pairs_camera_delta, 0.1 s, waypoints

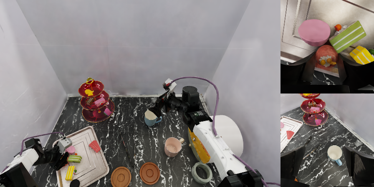R 81 45 722, -77 -27 58, 61 -56 56, 94. L -436 382 798, 36 28 89, 76 46 -45, 46. Camera 857, 0 -70 -71

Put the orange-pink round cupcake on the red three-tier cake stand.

R: position x=+0 y=+0 z=+1 rotation rx=+0.1 ry=+0.0 rz=-0.1 grip=+1 | L: position x=-1 y=-15 z=-22 rotation rx=+0.1 ry=-0.3 rz=-0.3 grip=-46
